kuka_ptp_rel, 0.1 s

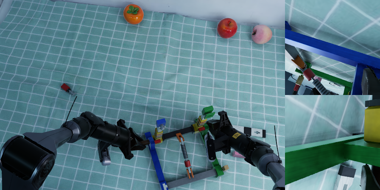R joints 4 100 -38 -75 -26 -33, 359 -175 55, 56 45 -69, 65 29 71, 20. L joints -19 103 -43 -77 42 -79, 257 50 49, 3 -72 -69, 86 37 -34, 16. Camera -5 3 1022, 41 6 -91, 15 -99 0

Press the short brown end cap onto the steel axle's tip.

R: PTP_REL {A1 -0.31, A2 0.05, A3 0.04, A4 0.23, A5 0.78, A6 -0.30}
R: GRIP(0.0)
L: PTP_REL {A1 -0.10, A2 -0.15, A3 0.62, A4 -0.23, A5 -0.42, A6 0.48}
L: GRIP(0.0)
